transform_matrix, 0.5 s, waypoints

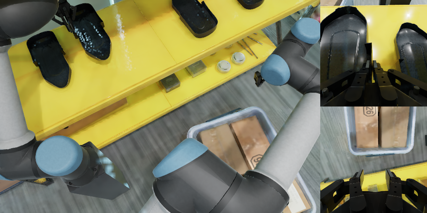R 749 158 185, 0 0 -100, -98 22 0, 42. L 214 822 118, -2 -63 -77, -100 3 0, 5. Camera 186 -28 1004, 19 33 -92, 87 -50 0
right matrix: -0.216 -0.976 0.002 0.749 -0.976 0.216 0.003 0.158 -0.003 -0.001 -1.000 0.185; gripper: 0.042
left matrix: -0.020 -1.000 -0.016 0.214 -0.774 0.026 -0.632 0.822 0.632 -0.001 -0.775 0.118; gripper: 0.005

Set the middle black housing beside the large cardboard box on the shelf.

right matrix: -0.218 -0.976 0.001 0.749 -0.976 0.218 0.003 0.158 -0.003 0.000 -1.000 0.186
left matrix: -0.018 -1.000 -0.009 0.196 -0.767 0.019 -0.642 0.827 0.642 -0.004 -0.767 0.116; gripper: 0.000
